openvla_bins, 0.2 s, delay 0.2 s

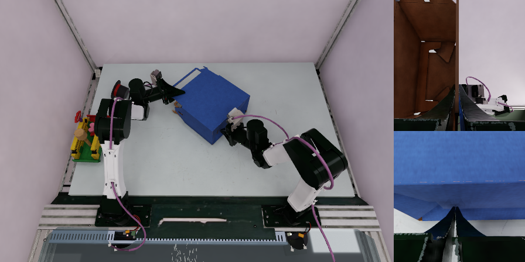R 106 -2 1011, -68 -43 60, 70 -62 34, 0. L -64 -167 1037, 93 -34 14, -5 -50 -87, 3. Camera 941, -3 -49 -87

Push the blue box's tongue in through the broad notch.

126 125 129 128 128 128 0 128 128 128 128 128 128 0
